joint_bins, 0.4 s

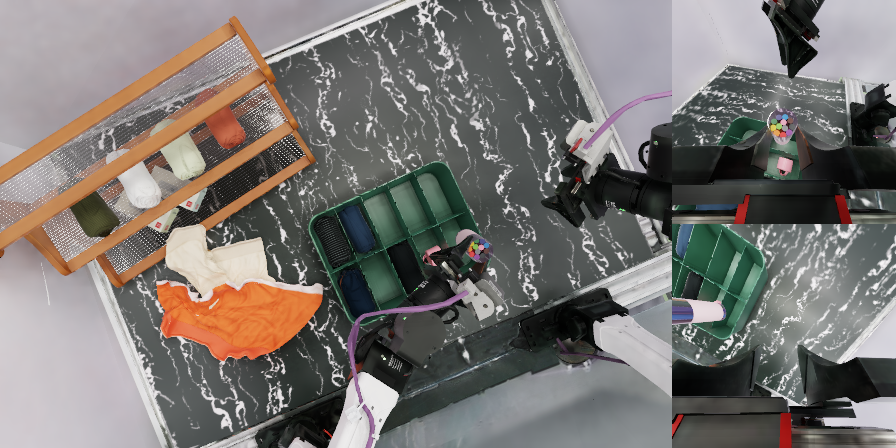R joints -7 74 72 -59 -24 -34, 289 -291 201, 50 34 -80, 54 -84 -2, 56. L joints -56 92 52 33 17 5, 241 -120 206, 31 -94 -10, -95 -31 -5, 38. Camera 349 85 898, 3 -1 -100, -38 -92 0

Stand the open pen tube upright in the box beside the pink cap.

128 128 128 128 128 128 154 127 150 136 126 128 127 0
